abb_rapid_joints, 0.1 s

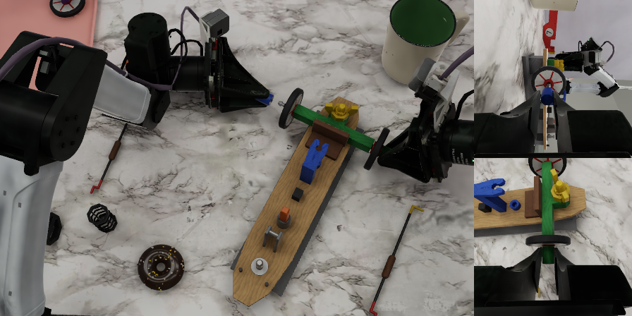R joints 2 88 36 -3 -53 -39, 300 -179 67, 34 80 -49, 87 -46 -15, 18. L joints -18 143 74 58 72 -82, 403 10 61, 4 -100 -6, 3 -5 100, 18. Camera 1 -1 697, 41 6 -91, 4 -100 -5
T_ROB_R: MoveAbsJ [2.3,87.9,36.5,-2.9,-52.6,-38.9], vmax, fine, tool0;
T_ROB_R: g_MoveTo 18.2;
T_ROB_L: MoveAbsJ [-17.7,143.1,74.5,58.5,71.7,-81.6], vmax, fine, tool0;
T_ROB_L: g_MoveTo 17.6;

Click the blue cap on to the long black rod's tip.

T_ROB_R: g_MoveTo 4.7;
T_ROB_L: MoveAbsJ [-18.1,143.8,76.4,57.0,72.2,-81.3], vmax, fine, tool0;
T_ROB_L: g_MoveTo 2.6;
